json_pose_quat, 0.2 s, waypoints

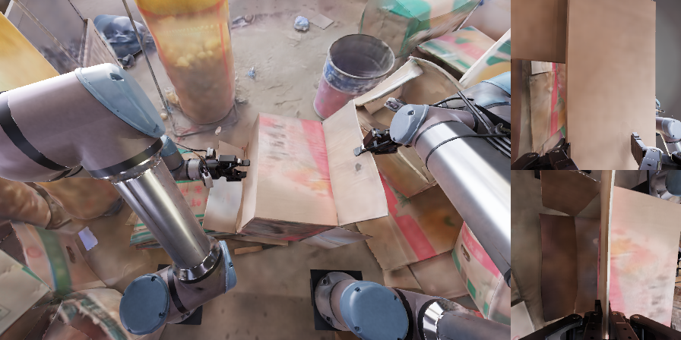R 408 -296 393, 1 60 -80, 2 80 60, 4. L 397 39 275, 0 -100 9, 12 9 99, 71. Camera 82 0 945, 42 3 -91, 3 -100 -1
{"right": {"position": [0.408, -0.296, 0.393], "rotation": [0.000, 0.013, 0.948, 0.317], "gripper": 0.004}, "left": {"position": [0.397, 0.039, 0.275], "rotation": [0.737, 0.673, 0.039, -0.044], "gripper": 0.071}}

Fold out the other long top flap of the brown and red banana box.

{"right": {"rotation": [0.001, 0.012, 0.948, 0.318], "gripper": 0.000}, "left": {"position": [0.399, 0.060, 0.284], "rotation": [0.737, 0.674, 0.040, -0.043], "gripper": 0.070}}
